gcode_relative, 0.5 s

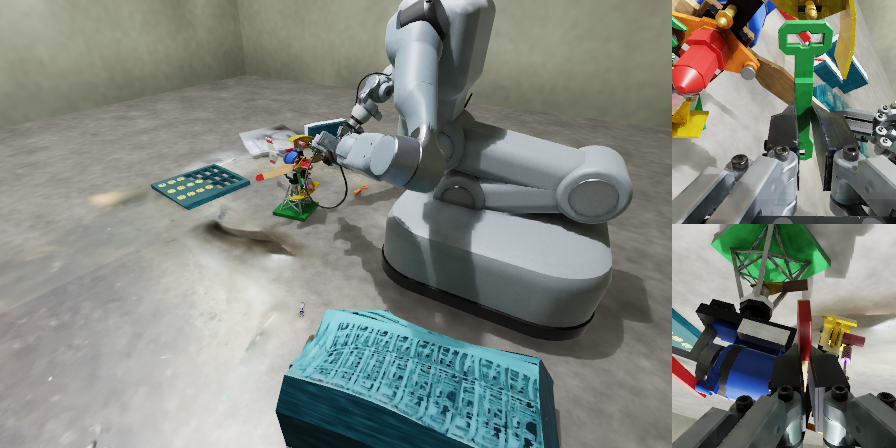R 379 -68 266, 41 50 -76, -87 46 -17, 5. L 347 50 312, 71 -61 -35, -17 -63 76, 10. Camera -277 1069 770, 41 -73 -54, -87 -49 1

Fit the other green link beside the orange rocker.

T1 G91 G1 X0.0 Y0.0 Z0.0 A0.0 B0.0 C0.0 S0.0
T2 G91 G1 X14.1 Y-10.0 Z-1.1 A-0.1 B-0.8 C-0.5 S0.0
